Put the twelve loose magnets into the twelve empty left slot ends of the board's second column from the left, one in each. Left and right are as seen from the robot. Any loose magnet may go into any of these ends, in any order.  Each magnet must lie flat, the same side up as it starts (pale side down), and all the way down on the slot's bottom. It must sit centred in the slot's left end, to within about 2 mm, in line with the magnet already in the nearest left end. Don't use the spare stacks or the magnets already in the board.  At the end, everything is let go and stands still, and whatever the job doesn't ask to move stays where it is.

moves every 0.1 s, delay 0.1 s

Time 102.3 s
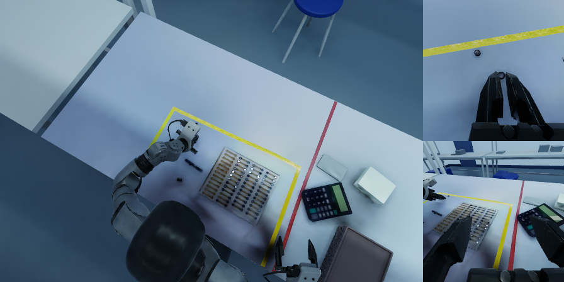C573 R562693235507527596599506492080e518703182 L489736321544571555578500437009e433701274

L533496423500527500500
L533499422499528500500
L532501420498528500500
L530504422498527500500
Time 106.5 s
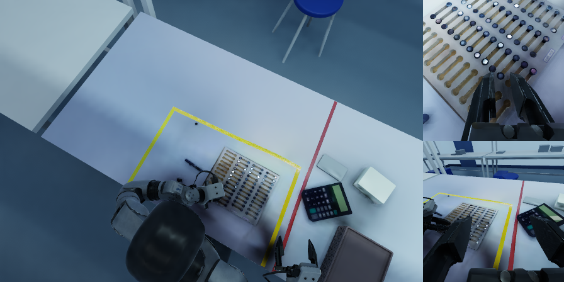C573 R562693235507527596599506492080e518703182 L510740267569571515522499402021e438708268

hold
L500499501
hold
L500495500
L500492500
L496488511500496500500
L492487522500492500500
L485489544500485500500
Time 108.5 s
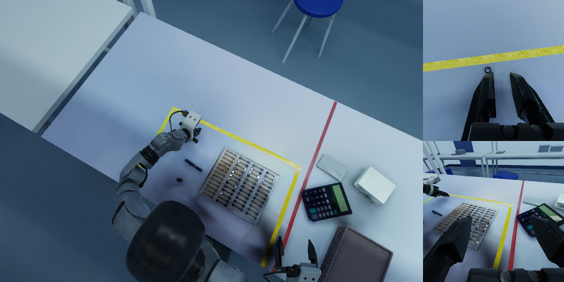C573 R562693235507527596599506492080e518703182 L488737334540572557583498445021e439698280

L493504514501495501500
L496504508501497500500
L497502506
L498500506
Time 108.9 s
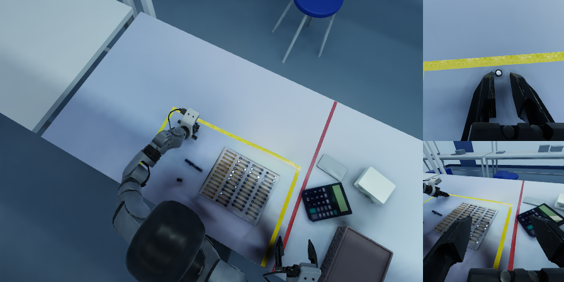C573 R562693235507527596599506492080e518703182 L487740337537572559586498449021e441698281

L498500505
L497502504
L498501504
L498500504
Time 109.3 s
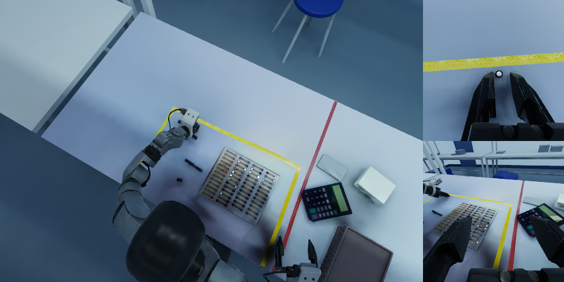C573 R562693235507527596599506492080e518703182 L487741337537572559586498449021e441698281

L497499504
L497498504
L497498503
L497498503
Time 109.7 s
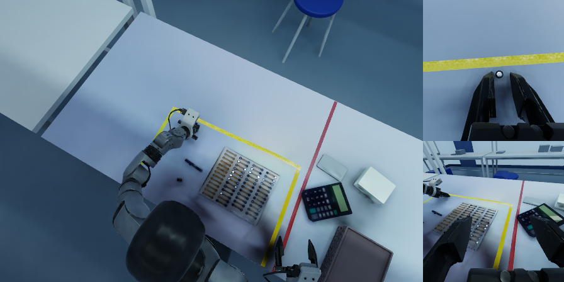C573 R562693235507527596599506492080e518703182 L487741338537572559586498449021e441698281

L498498503
L499499502
L499498502
L500498501
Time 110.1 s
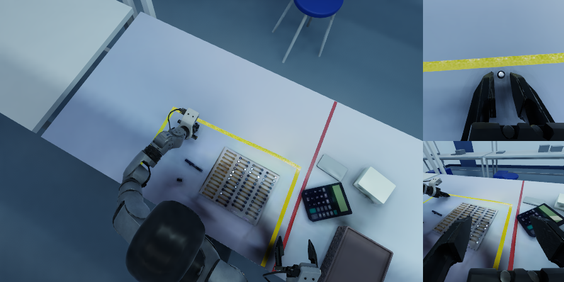C573 R562693235507527596599506492080e518703182 L486741338536572560586499449021e441698281

hold
hold
hold
L501499500500500500485
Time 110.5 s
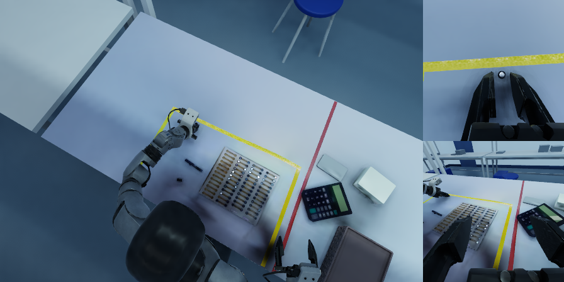C573 R562693235507527596599506492080e518703182 L486741338536572560586499449021e441698281

L501499500500500500485
L501500500500500500494
hold
hold
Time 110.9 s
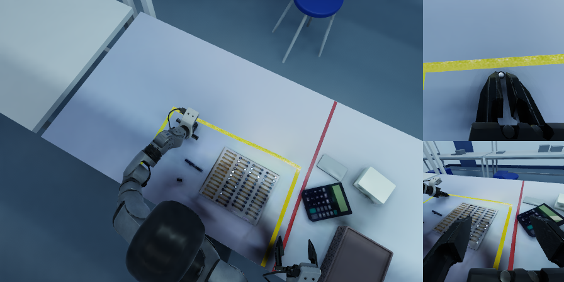C573 R562693235507527596599506492080e518703182 L486741338536572560586499450009e441698281

hold
L501496500
L500492500
L503488488500505500500
L507486478500508500500
L515488455500515499500
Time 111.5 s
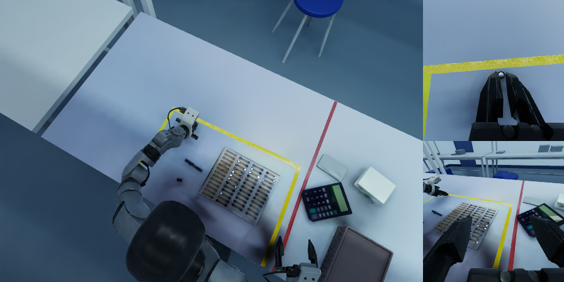C573 R562693235507527596599506492080e518703182 L487738337537571560585500447009e439698280

L520492438499520499500
L523493428499523499500
L526493426500524499500
L525497424500525500500
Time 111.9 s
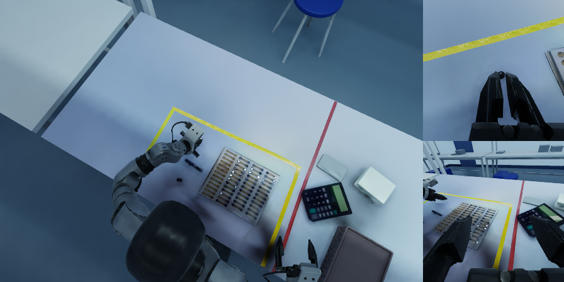C573 R562693235507527596599506492080e518703182 L492735317550571550571500429009e433700275

L524500422500525500500
L523503421499525500500
L522504420498525500500
L520506425499524501500
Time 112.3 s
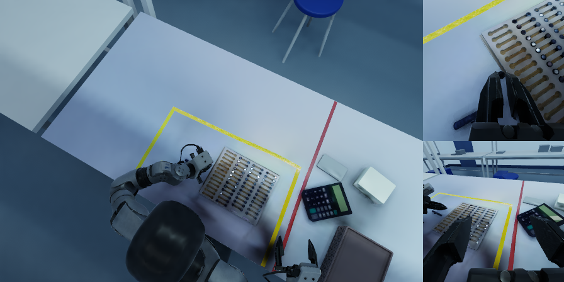C573 R562693235507527596599506492080e518703182 L501734290563570532546499411009e432703271

L518508429499522501500
L512509444499517501500
L508508458499513501500
L504508473500508501500
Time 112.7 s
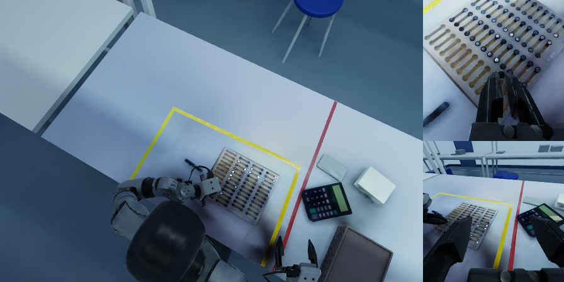C573 R562693235507527596599506492080e518703182 L507736270569570516524499403009e435706268

L503507480499505501500
L501507488
L500507491
L499508494
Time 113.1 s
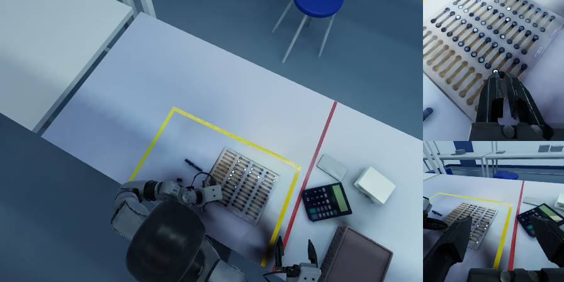C573 R562693235507527596599506492080e518703182 L508737265570571513518500402009e436707267

L499508494
L498508494
L498507494
L498506494
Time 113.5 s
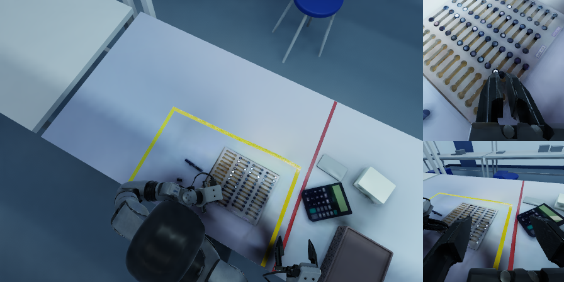C573 R562693235507527596599506492080e518703182 L508738265570570513518500402009e436707267

L498505494
L498505494
L498505494
L498504494
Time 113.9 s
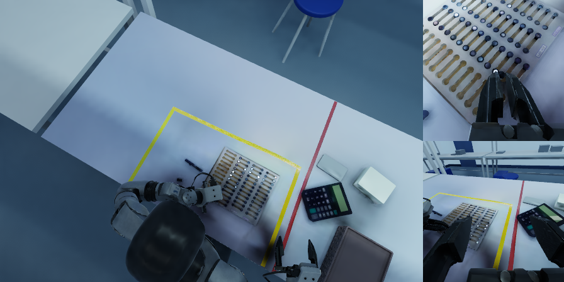C573 R562693235507527596599506492080e518703182 L508739265570571513518500402009e436707267

L499503496
L499501497
L500501498
hold
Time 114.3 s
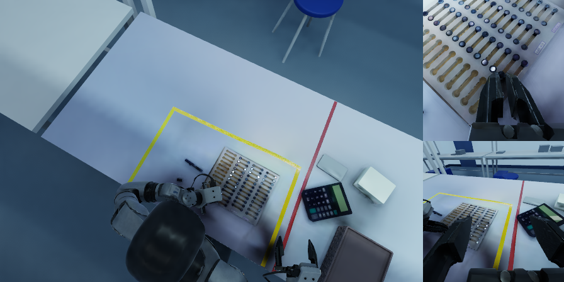C573 R562693235507527596599506492080e518703182 L507740264569571512518499402009e435707267

hold
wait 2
L500500500500500500513
L500500500500500500513
L500500500500500500508
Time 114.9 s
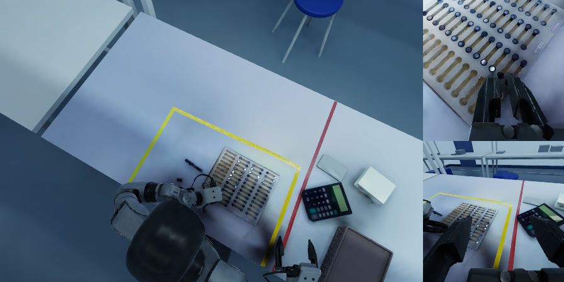C573 R562693235507527596599506492080e518703182 L507740264569571512518499402017e436707267

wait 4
L500499500
L500496500
L499493500
L498484500501500495508
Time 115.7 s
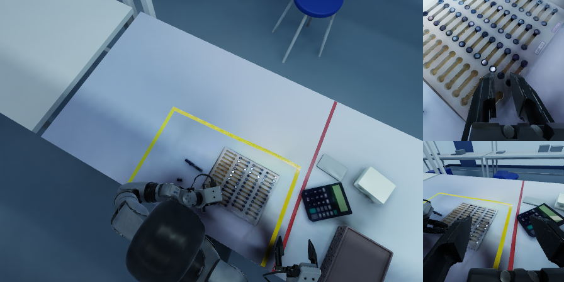C573 R562693235507527596599506492080e518703182 L507739264569571513518500402021e435707267

L496477498501501490508
L489478497502500484513
L483480497504500481510
L484484496504501484507
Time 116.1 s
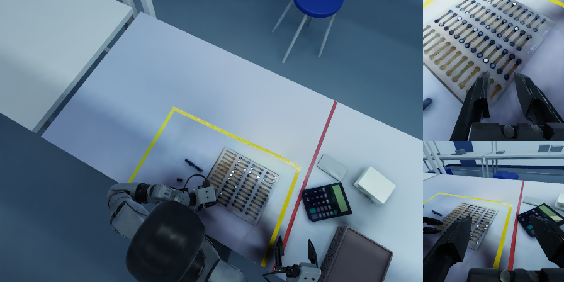C573 R562693235507527596599506492080e518703182 L503735263575564514519498402035e428704265

L490485496503502487500
L495489497502501492500
L496494498501500496500
L498497499e498495504
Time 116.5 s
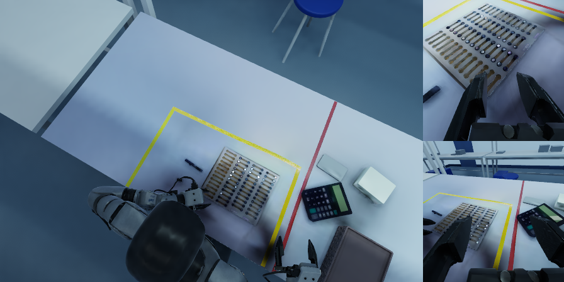C573 R562693235507527596599506492080e518703182 L498733263583554515519499402040e418697262

L499498499e499496505
L499499498
L499500498
hold
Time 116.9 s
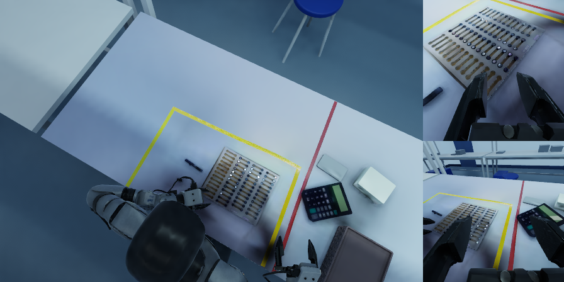C573 R562693235507527596599506492080e518703182 L498732263583553516518501402040e417696263

hold
hold
hold
hold
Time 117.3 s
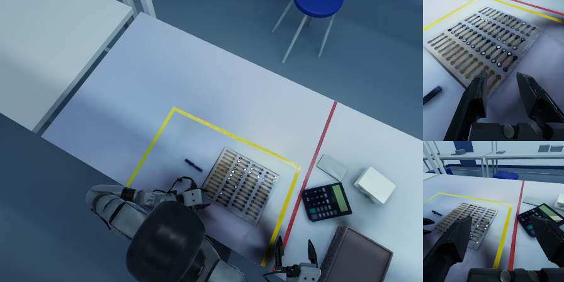C573 R562693235507527596599506492080e518703182 L498732263583553515518500402040e417696263

hold
hold
hold
hold
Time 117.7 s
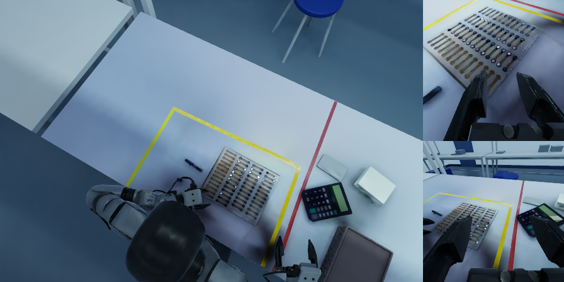C573 R562693235507527596599506492080e518703182 L498732262583553515518500402040e417696263

hold
hold
hold
hold
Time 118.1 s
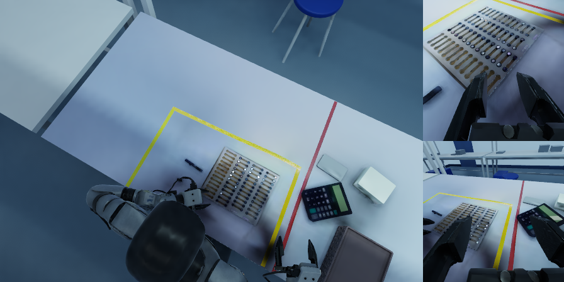C573 R562693235507527596599506492080e518703182 L498732262583553515518500402040e417696263

hold
hold
hold
hold
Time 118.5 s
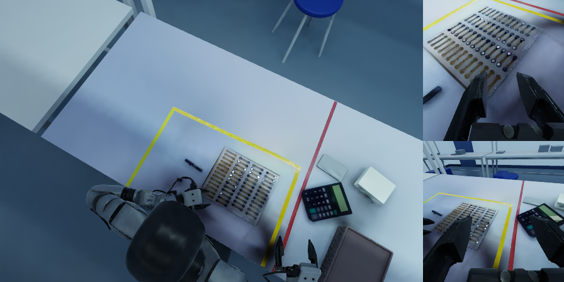C573 R562693235507527596599506492080e518703182 L498732262583553515518500402040e417696263

done
